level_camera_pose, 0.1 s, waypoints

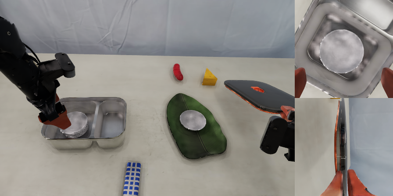R 340 351 313, 13 36 92, 5 -93 36, 6. L -215 381 334, 19 98 11, 54 -1 -84, 94. Camera 485, 1 70 71, 100 -2 0
R585588328513536592505407536006 L446595334519598511554499416094

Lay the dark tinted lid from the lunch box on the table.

R585594328513544589506410544000 L450597337512599507559498419093
